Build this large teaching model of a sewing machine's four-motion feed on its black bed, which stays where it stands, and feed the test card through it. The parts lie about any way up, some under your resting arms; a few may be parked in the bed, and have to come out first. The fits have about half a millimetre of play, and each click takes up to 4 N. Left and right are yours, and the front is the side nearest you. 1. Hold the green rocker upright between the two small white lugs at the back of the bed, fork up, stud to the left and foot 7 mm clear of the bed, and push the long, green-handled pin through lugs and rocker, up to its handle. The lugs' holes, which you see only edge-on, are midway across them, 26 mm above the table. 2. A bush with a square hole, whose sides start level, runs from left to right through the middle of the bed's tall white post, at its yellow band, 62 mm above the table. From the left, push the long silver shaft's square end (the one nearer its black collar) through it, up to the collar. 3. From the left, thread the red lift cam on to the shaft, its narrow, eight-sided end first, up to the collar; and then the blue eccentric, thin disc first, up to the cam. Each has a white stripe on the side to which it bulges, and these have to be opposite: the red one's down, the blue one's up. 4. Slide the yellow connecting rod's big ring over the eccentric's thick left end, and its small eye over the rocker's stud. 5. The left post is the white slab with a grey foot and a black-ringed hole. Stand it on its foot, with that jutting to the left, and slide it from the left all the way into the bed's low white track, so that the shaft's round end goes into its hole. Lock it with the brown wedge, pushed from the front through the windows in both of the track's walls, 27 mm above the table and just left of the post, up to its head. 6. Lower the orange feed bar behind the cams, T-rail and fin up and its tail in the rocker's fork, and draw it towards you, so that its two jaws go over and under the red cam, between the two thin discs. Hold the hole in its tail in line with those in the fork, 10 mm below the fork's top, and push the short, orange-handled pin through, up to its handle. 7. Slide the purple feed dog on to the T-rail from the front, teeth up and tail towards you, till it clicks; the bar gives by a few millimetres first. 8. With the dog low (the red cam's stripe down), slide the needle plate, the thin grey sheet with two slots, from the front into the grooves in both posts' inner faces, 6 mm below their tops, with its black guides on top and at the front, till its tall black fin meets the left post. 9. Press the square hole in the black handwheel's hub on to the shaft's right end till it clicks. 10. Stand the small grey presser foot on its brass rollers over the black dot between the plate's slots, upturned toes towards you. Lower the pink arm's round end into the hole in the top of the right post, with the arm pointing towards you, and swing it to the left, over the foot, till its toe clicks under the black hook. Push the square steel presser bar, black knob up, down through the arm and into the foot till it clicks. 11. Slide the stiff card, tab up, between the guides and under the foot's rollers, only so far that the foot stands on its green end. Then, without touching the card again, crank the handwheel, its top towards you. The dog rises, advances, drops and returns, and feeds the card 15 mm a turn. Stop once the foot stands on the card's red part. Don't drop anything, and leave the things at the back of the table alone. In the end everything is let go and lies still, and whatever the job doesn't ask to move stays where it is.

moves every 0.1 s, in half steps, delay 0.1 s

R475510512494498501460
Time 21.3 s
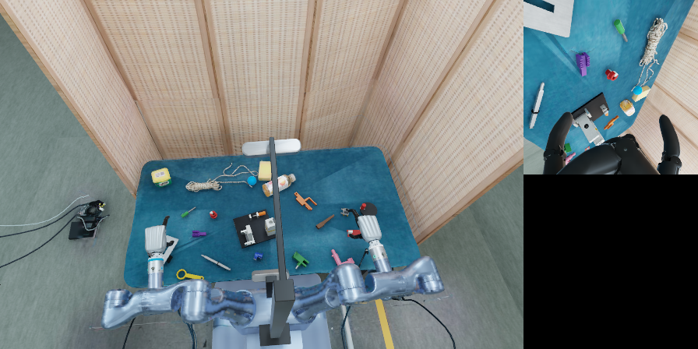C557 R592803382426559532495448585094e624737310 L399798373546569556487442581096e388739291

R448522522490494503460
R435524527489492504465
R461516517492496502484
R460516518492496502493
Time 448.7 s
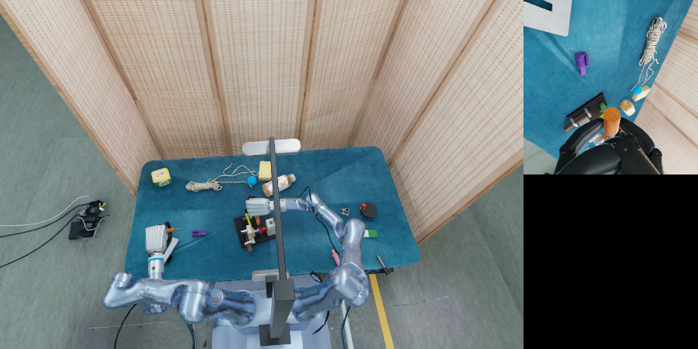C557 R486816412490595530405500469011e577762353 L399798373546569556488442580015e389739304

R500506500
R499508498
R499508498
R499508498
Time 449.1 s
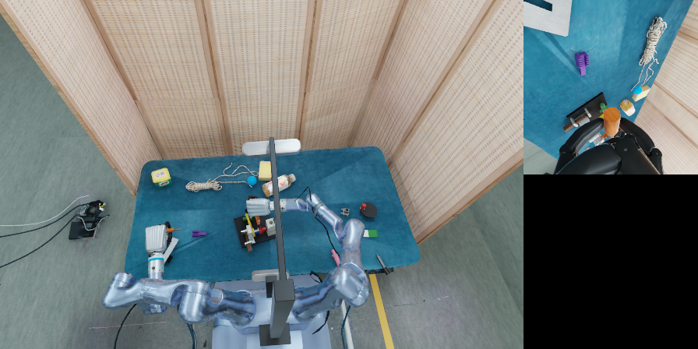C557 R486817412490595530405500469011e577762352 L399798373546569556488442580015e389739304

R499506498
R497506499
R497508499
R499508498
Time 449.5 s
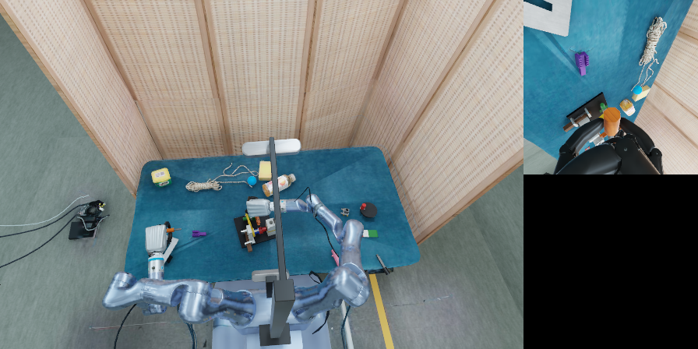C557 R487819412491595530405500469011e576763352 L399798373546569556488442580015e389739304

R498508497
R499508498
R499508498
R497506499
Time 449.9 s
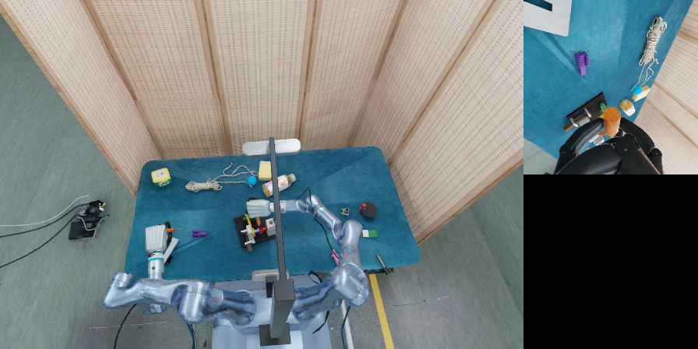C557 R487820412490595530405500469011e575763352 L399798373546569556488442580015e389739304

R497506499
R496506497
R498508497
R499508498
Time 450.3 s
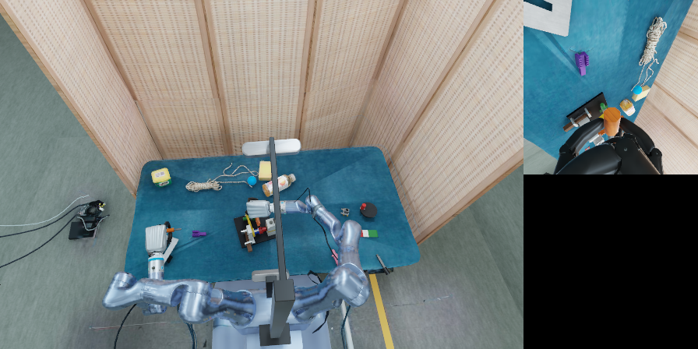C557 R486822412490595530405500469011e574764352 L399798373546569556488442580015e389739304

R500508500
R497508499
R499508498
R499508498
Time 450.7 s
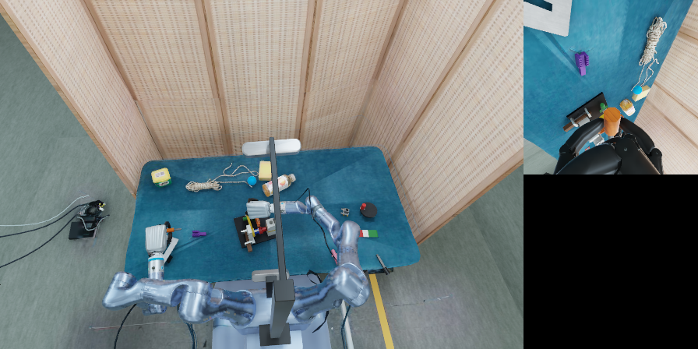C557 R486823412490595530405500469011e573765352 L399798373546569556488442580015e389739304

R500508500
R499508498
R499508498
R499508498
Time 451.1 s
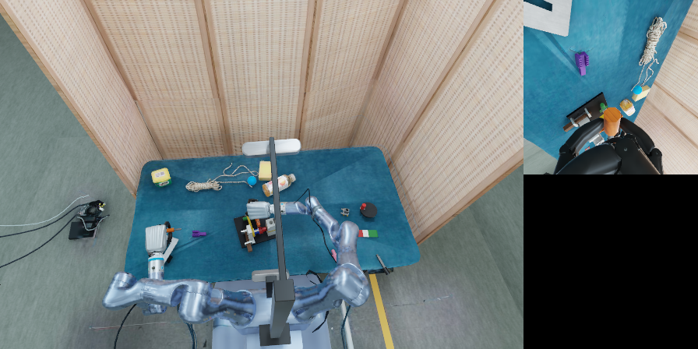C557 R487825412490595530405500469011e572765352 L399798373546569556488442580015e389739304

R497504499
R497502499
hold
hold
